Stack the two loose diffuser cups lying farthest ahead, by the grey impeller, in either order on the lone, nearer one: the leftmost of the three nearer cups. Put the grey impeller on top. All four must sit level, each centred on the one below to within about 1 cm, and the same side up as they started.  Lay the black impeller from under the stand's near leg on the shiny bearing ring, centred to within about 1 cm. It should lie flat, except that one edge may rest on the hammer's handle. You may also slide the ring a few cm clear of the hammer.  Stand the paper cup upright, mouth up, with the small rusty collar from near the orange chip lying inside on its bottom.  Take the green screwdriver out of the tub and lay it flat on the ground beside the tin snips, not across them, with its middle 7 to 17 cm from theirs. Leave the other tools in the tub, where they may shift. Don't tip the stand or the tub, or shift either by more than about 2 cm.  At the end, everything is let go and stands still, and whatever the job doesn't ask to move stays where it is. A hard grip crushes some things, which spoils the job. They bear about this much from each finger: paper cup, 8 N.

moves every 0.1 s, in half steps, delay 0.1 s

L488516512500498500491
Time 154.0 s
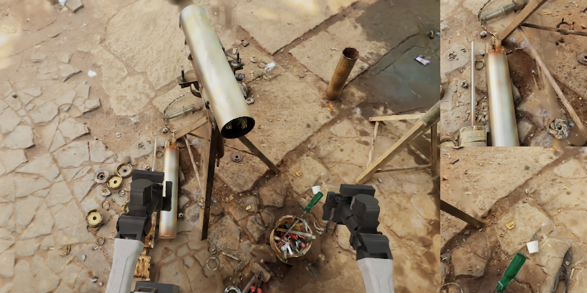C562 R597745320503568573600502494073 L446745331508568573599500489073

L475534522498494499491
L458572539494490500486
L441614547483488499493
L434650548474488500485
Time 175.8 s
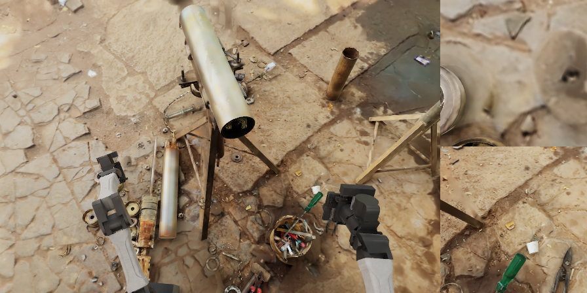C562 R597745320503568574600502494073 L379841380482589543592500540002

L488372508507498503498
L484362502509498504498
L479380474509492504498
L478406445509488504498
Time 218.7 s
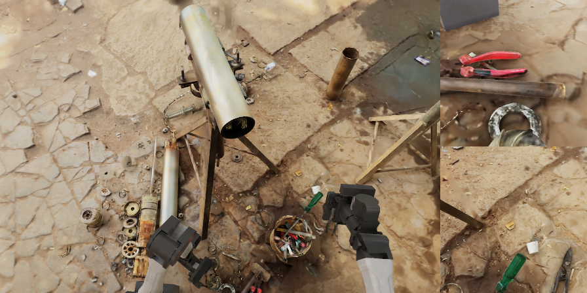C562 R597745320504568574600502494073 L491828267570547447441499420055

L504494502
L504494506
L504496506
L504496506
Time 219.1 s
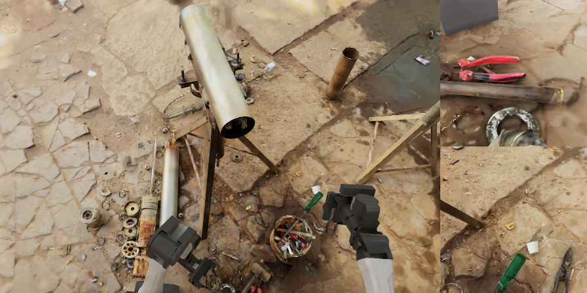C562 R597745320504568574600502494073 L491827266571546447441499419055

L502498505
hold
hold
hold
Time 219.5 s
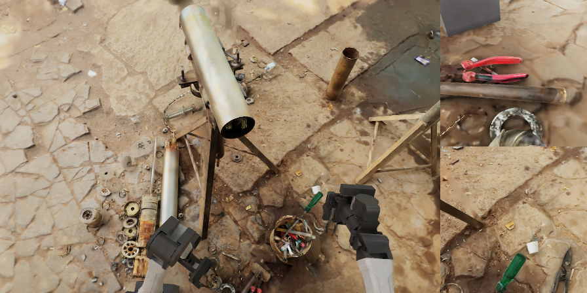C562 R597745320504568574600502494073 L492827267571546448441500419055

L520516484
L541530470
L528528460491498507490
L511538437474494520490
L513542445477492519490
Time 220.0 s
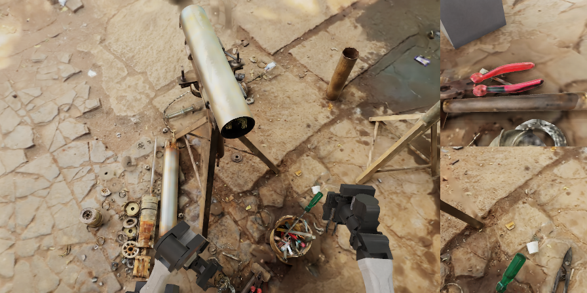C562 R597745320504568574600502494073 L500829265573546450439512422055

L514544447480492517490
L501548457480490522490
L492550466482490523490
L491548475485492520490
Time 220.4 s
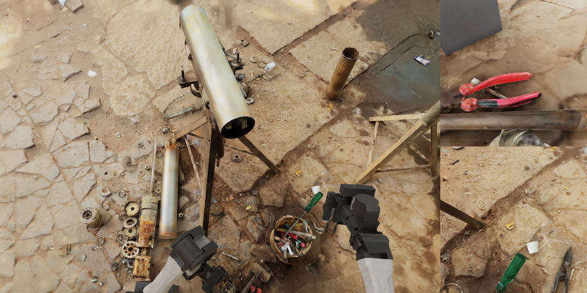C562 R597745320504568574600502494073 L506834260573544448439508421055

L490538483489494515490
L492534492493494512490
L496532498497496507490
L496534500499496508490
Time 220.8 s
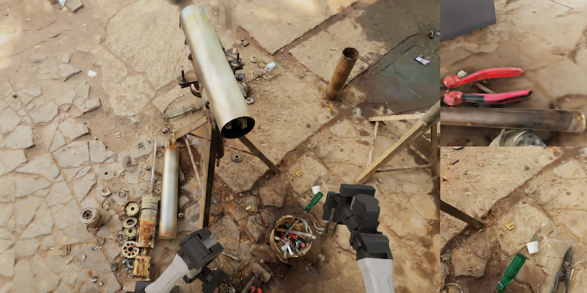C562 R597745320504568574600502494073 L505837258572545447440503420055

L494534498499498508490
L494536500500498506490
L494534500500498506490
L492528499500498506490
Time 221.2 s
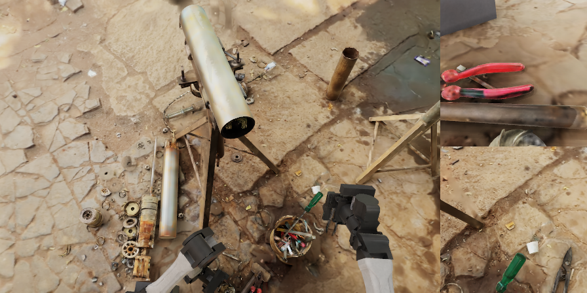C562 R597745320504568574600502494073 L505840257572545447440502420055

L494522500500498506490
L496518500
L496518500
L494518500
L494518500
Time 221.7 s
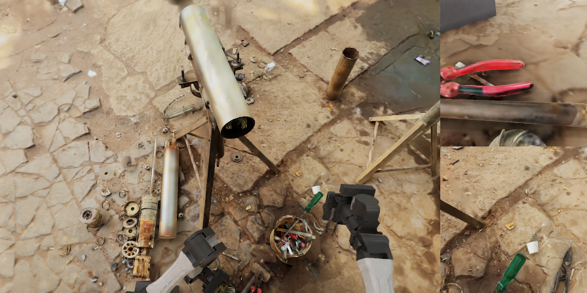C562 R597745320504568574600502494073 L505841257572546447440501420055

L494514500
L497510501
L499504502
hold
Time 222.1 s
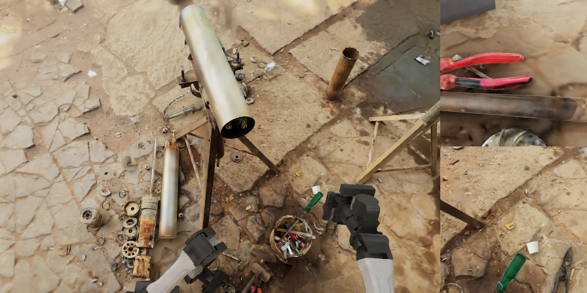C562 R597745320504568574600502494073 L504842257571547448441500420055

hold
hold
L498500499500500500519
L498500499500500500519
